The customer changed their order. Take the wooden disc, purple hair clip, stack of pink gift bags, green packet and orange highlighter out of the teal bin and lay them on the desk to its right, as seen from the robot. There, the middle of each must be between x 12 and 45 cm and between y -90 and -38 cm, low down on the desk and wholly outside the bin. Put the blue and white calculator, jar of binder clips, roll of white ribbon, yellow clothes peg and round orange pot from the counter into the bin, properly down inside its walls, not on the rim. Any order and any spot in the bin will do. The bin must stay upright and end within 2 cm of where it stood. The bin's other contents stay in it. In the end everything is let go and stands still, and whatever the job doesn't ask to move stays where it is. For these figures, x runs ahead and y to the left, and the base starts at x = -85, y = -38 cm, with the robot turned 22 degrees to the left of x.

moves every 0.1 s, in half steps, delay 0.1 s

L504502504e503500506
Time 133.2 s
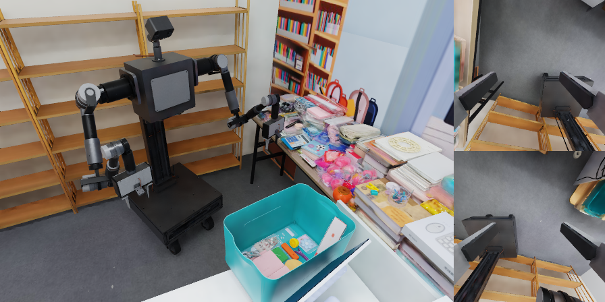C534 R403716465499600502428500431082e359711494 L568727592500600498428498430082e527710646 E500547

L517504516e513500521
L531510532e525498540
L545514548e537496560
L557512565503500497500e546490579
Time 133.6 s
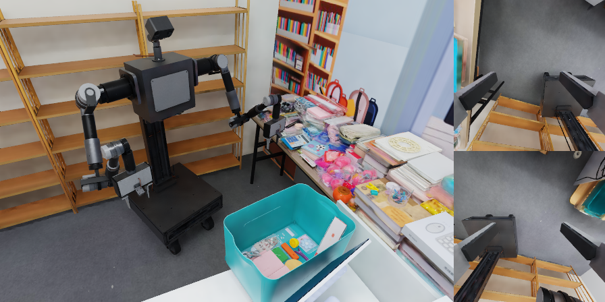C534 R403716465499600502428500431082e359711494 L571729596499600497428498431082e530710652 E500547

L563510579e554482595
L569504590e557472609
L574494600501500499500e560460617
L577482605e562444627
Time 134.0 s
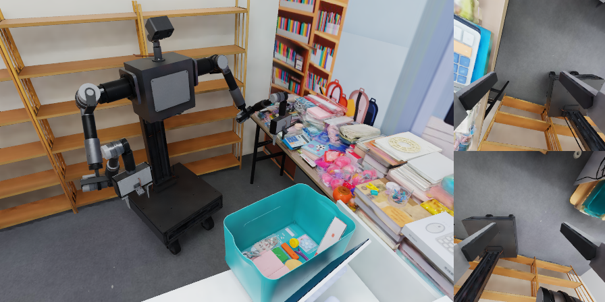C534 R403716465498600502428500431082e359711494 L583731612499600498427498432082e541705672 E500547

L577466608501502496500e561428631
L573450607501502493500e557412630
L567436601500502494500e554394630
L558420593500502494500e549378620
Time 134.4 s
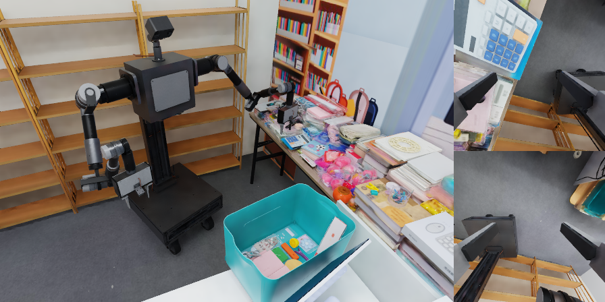C534 R403716465498600502428500431082e359711494 L597723633500600496425498433082e553690699 E500547

L551406580501502493500e542366608
L542394567500504494500e536352594
L533386550500506494500e527344580
L519382532501508493500e519338562
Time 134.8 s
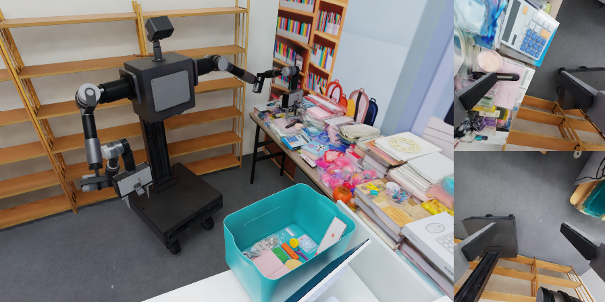C534 R403716465498600502428500431082e359711494 L606703647502600494423498436082e561662721 E500547

L508384515500508492500e509342546
L499388501500508494500e502344530
L488394489501508496500e499350513
L481404479501508496500e493360502
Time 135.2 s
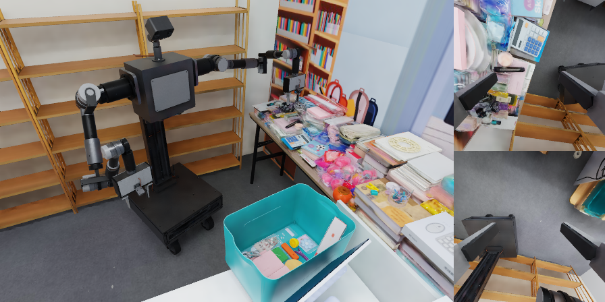C534 R403716465498600502428500431082e359711494 L605680648504600492419498441082e563630730 E500547

L477414472501508496500e490374493
L474428467501508496500e490390485
L474442470500506497500e488410483
L478454474501506499500e488428483
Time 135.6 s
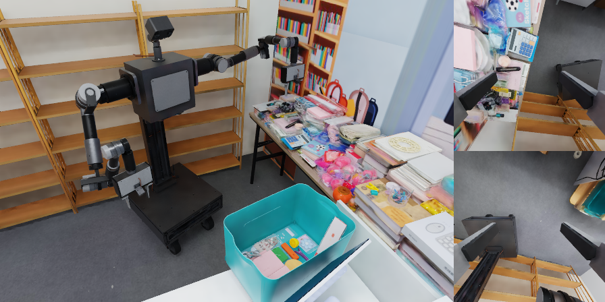C534 R403716465498600502428500431082e360711494 L599664642505599491416499446082e561605729 E500547

L485468481e492448485
L493482487e494470492
L500492494e497486497
hold
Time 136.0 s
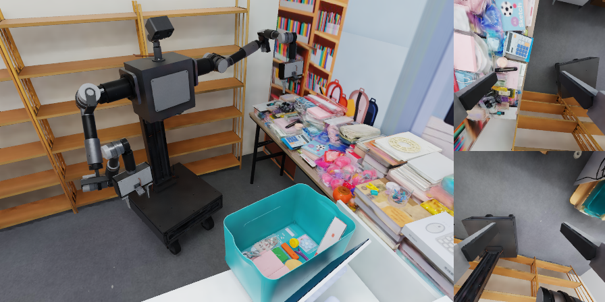C534 R403716465498600502428500431082e360711494 L596659638504600492414499448082e560596726 E500547

hold
hold
hold
hold
hold
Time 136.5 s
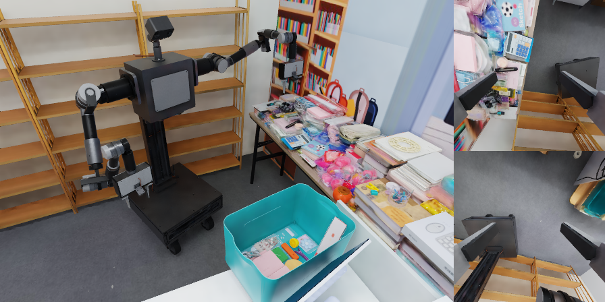C534 R403716465498600502428500431082e359711494 L596658638505600492414500448082e560595726 E500547

hold
R494504497e493502499
R478512485500502500500e472504495
R455524472499506501500e442504492
R432532461499508501500e413504490
R411534452499508501500e388498488
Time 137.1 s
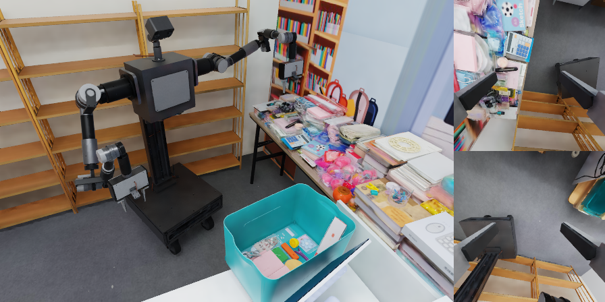C534 R397720461499600502427500432082e350711493 L596658638505600492415500448082e560595726 E500547

R391532444497510503500e367490487
R374526441496512502500e348476489
R361514437493512502500e333458491
R354498439493512504500e327436491
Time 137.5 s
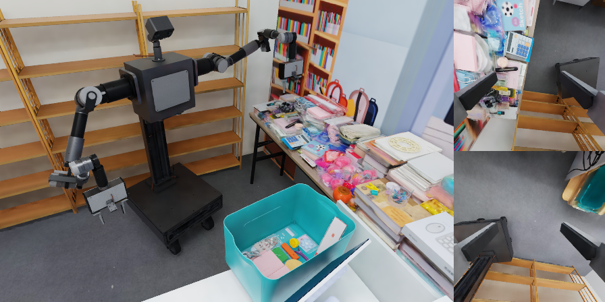C534 R375725449500600499422499437082e322707490 L596658638505600492415500448082e560595726 E500547

R358474440492510503500e329410489
R371452441489508500500e336388490
R387434448487506502500e351368491
R408414452487502502500e369346487
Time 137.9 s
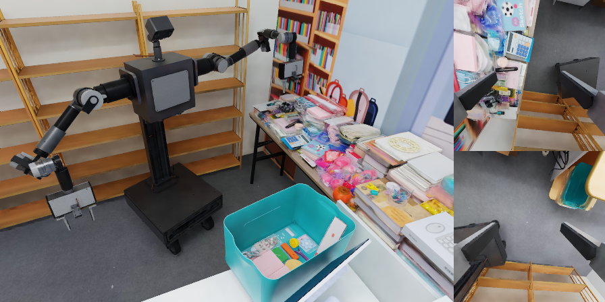C534 R348718437501600493418496442082e287687488 L596658638505600492415500448082e560595726 E500547

R439400459490498499500e396334482
R469392463490496499500e423324477
R501390476493494499500e451322473
R529394486496490499500e476328470
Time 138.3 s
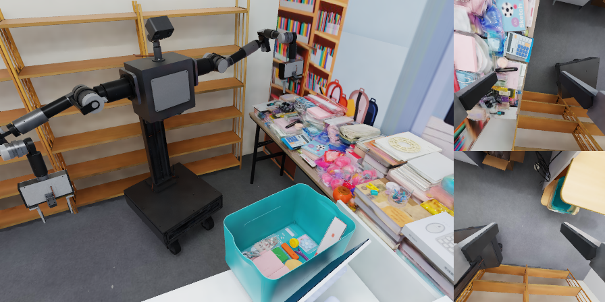C534 R339697429504599486419495442082e267653485 L596658638505600492414500448082e560595726 E500547

R552406494497488497500e499340469
R564416502497490497500e516356471
R573432510500490497500e530374471
R573448516503488497500e536396473
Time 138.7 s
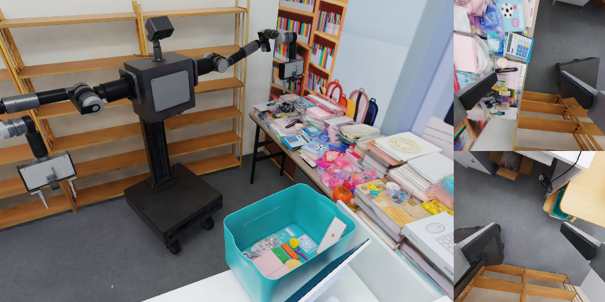C534 R351678429510598485423497436082e266621479 L596658638505600492414500448082e560595725 E500547

R563462518504490498500e536420476
R546476515503494500500e531444482
R527488509e518470490
R509496503e507490496
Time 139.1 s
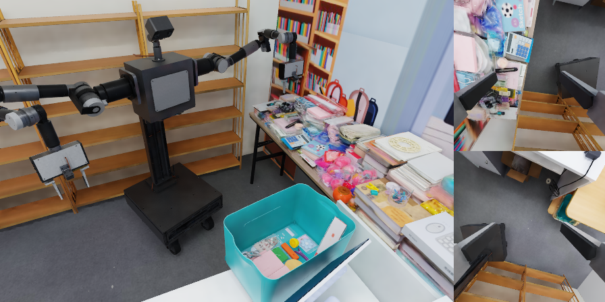C534 R363671432512599488427500432082e272606475 L596658638505600492414500448082e560595725 E500547

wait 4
B505501498
B510502497
B515502496
B518503496
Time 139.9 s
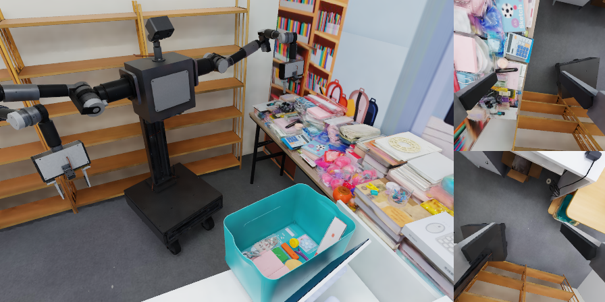C534 R364670432512599488427500432082e273604474 L597658637505600492414500448082e561595725 E500547

B519503496
B519503496
B519503496
B519504496
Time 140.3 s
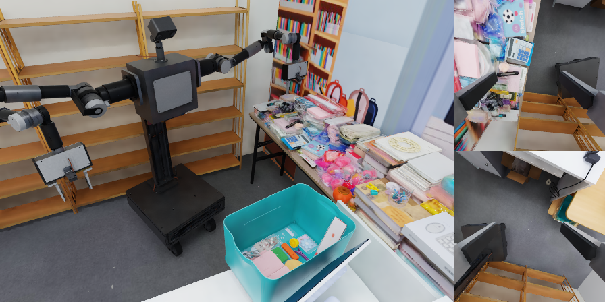C534 R367670429512599488427500432082e276604472 L600658632505600492414500449082e565595721 E500547

B519504496
B519504496
B519503495
B519503496
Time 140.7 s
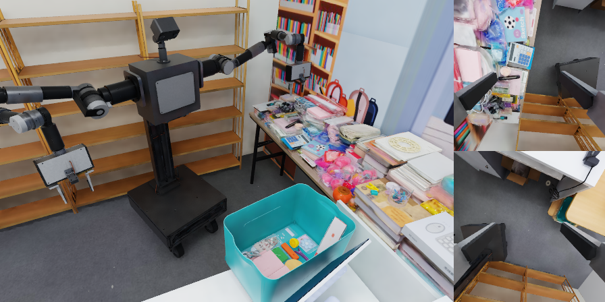C534 R369670426512599488426500433082e279604470 L605658628505600492414500450082e570595716 E500547

B519503495
B519503495
B519504496
B519504496
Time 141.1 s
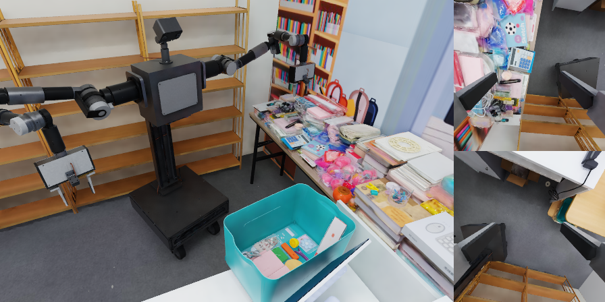C534 R371670423511599487426500433082e282604468 L608658623505600491413500450082e575595712 E500547

B519504496
B519503495
B519503495
B519503496
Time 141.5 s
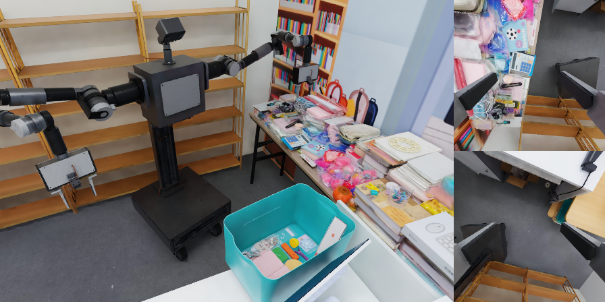C534 R374670420511599487425500434082e284604465 L612658618505600491413500451082e580595707 E500547

B519503496
B519504496
B519504495
B520504495
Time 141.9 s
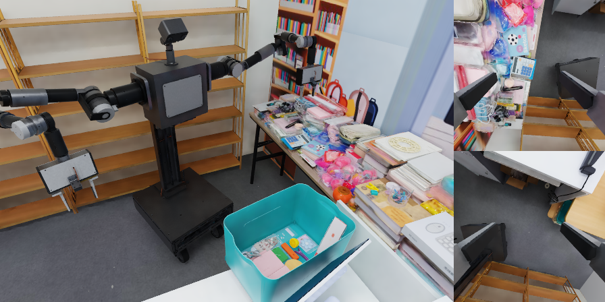C534 R376670417511599487424500434082e287604463 L616658613504600491412500452082e584595702 E500547

B520503496
B520503496
B519503496
B519503496
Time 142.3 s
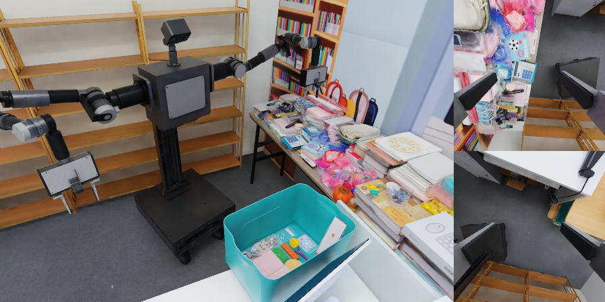C534 R378670414511599487424500435082e290604461 L620658608504600491412500452082e589595698 E500547

B519504495
B519504495
B519504495
B519503496
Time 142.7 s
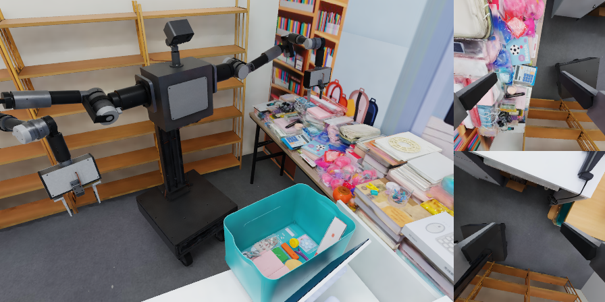C534 R381670412511599487423500436082e292604459 L624658603504600491412500453082e594595693 E500547

B519503496
B519503496
B519503496
B519504495
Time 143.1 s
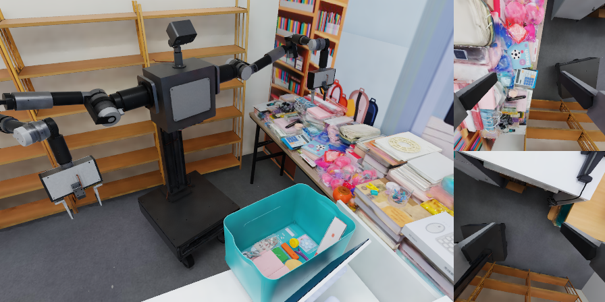C534 R383670409511599487423500436082e295604457 L628658598504600491411500454082e598595688 E500547

B519504495
B519504495
B519504496
B519503496
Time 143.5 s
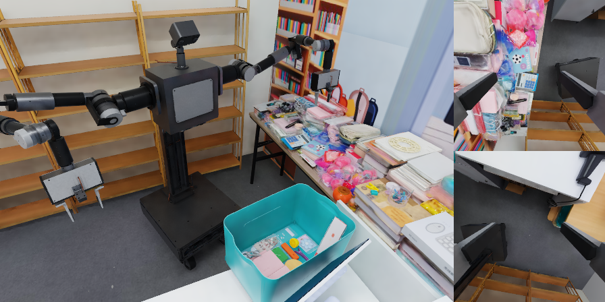C534 R385670406511599487422500437082e298604454 L632658593504600491411500455082e603595683 E500547

B519503496
B519503496
B519503496
B519504495
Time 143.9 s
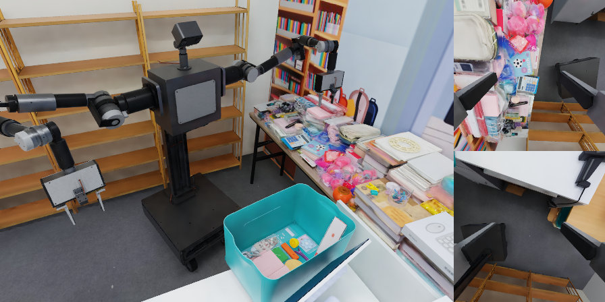C534 R387670403511599487422500438082e300604452 L635658588504600491411500455082e607595679 E500547

B519504495
B519504495
B519503496
B519503496
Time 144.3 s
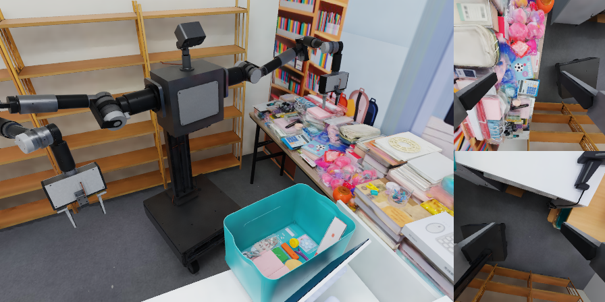C534 R389670400511599487421500438082e303604450 L639658583504600491410500456082e612595674 E500547

B519503496
B519503496
B519504496
B519504495
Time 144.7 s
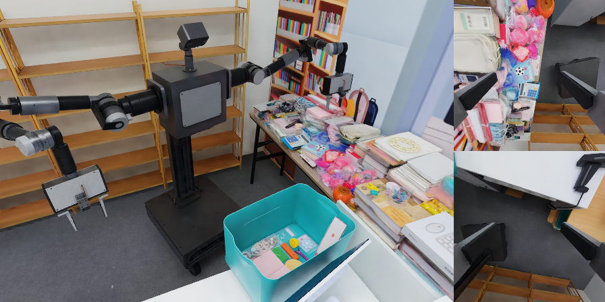C534 R391670396511599487421500439082e305604447 L643658578504600491410500457082e616595669 E500547

B519504495
B520504495
B520503496
B520503496
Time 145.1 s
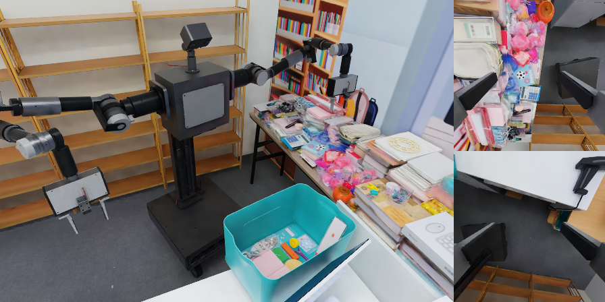C534 R393670393510599487420500440082e308604445 L646658573504600491409500458082e620595664 E500547

B519503496
B519503496
B519504495
B519504495
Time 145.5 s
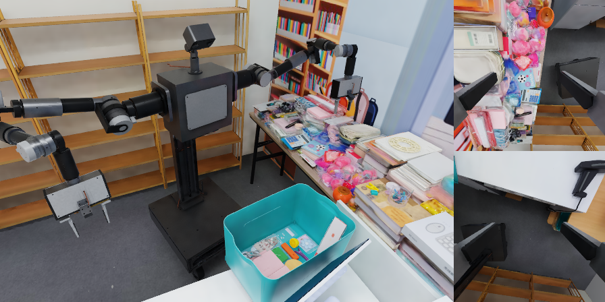C534 R396670390510599486420500440082e310604442 L650658567504600491409500458082e625595659 E500547

B519504495
B519503496
B519503496
B519503496
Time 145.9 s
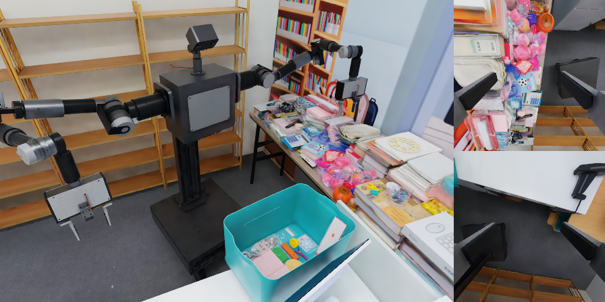C534 R398670387510599486419500441082e313604440 L654658562504600491409500459082e629595654 E500547

B519503496
B519503495
B519503495
B519504495
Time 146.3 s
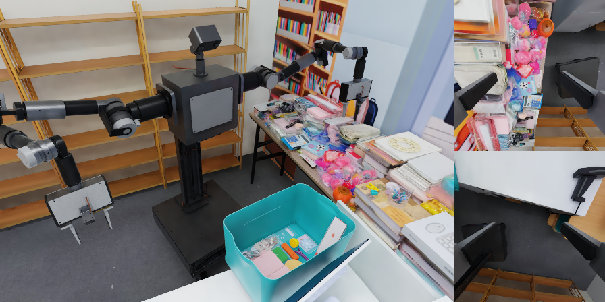C534 R400670384510599486419500442082e315604438 L657658557504600491408500460082e633595649 E500547

B519504495
B519504496
B519503496
B519503496
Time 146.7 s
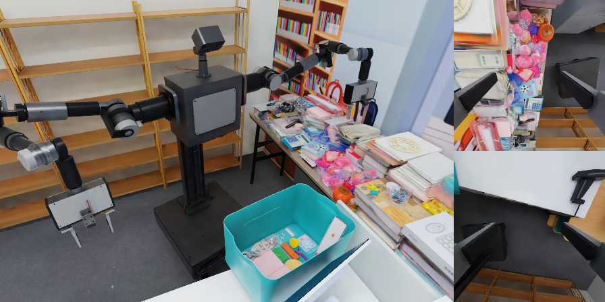C534 R402670381510599486418500442082e318604435 L660658551504600491408500461082e637595644 E500547

B519503496
B519503496
B519503496
B519503495
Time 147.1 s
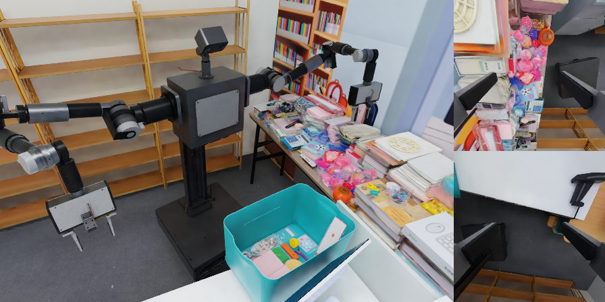C534 R404670378510599486418500443082e320604433 L664658546503600491408500461082e642595639 E500547

B519503495
B519503496
B519503496
B519503496
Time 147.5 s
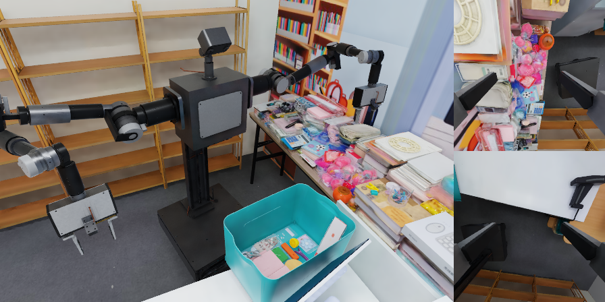C534 R406670375510599486417500444082e323604431 L667658541503600491407500462082e646595633 E500547

B519503496
B519503495
B519503495
B519503495
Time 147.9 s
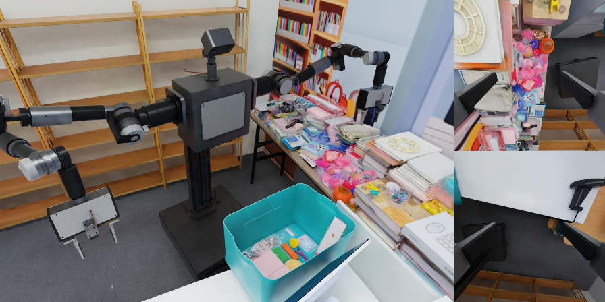C534 R408670372510599486417500444082e325604428 L671658536503600491407500463082e650595628 E500547

B519503496
B520503496
B520502496
B520502496
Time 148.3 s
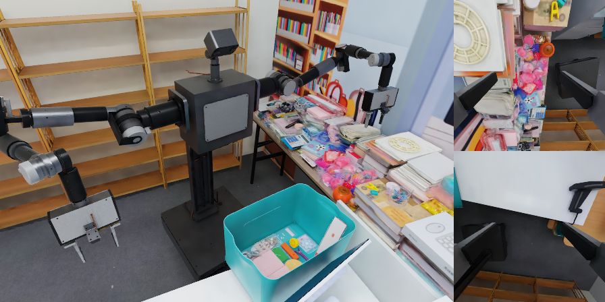C534 R410670368509599486416500445082e327604426 L674658530503600491407500464082e654595623 E500547

B519502495
B519502495
B519502495
B519502496
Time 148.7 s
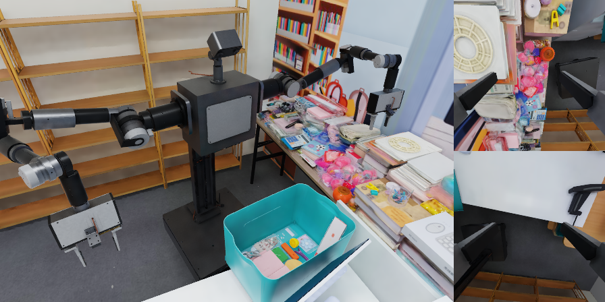C534 R411670365509599486416500446082e330604423 L677658525503600491406500465082e658595618 E500547

B519502496
B519502496
B519502496
B519502495
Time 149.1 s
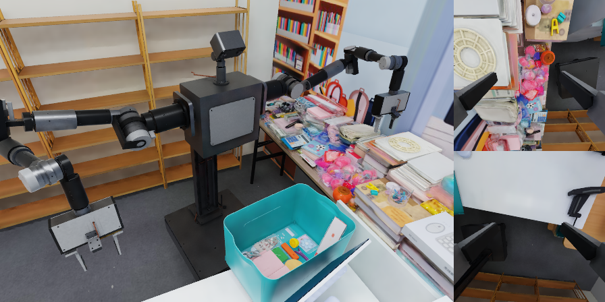C534 R413670362509599486416500447082e332604421 L680658519503600491406500465082e662595613 E500547

B520502495
B520502495
B520502496
B519502496
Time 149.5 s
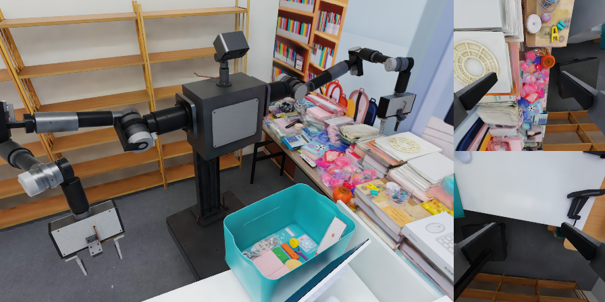C534 R415670359509599486415500447082e334604418 L683658514503600491406500466082e666595607 E500547

B519502496
B519502496
B519503495
B519503495
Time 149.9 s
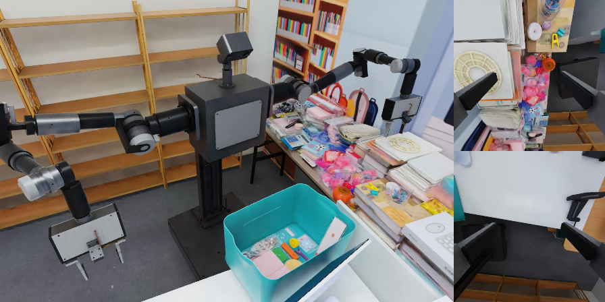C534 R417670355509599486415500448082e337604415 L686658508503600491406500467082e669595602 E500547

B519502495
B519502496
B520502496
B520502496
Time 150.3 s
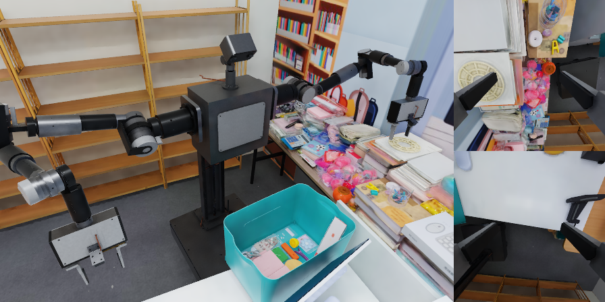C534 R419670352509599485414500449082e339604413 L689658503503600491405500468082e673595596 E500547

B515502497
B510501498
hold
hold
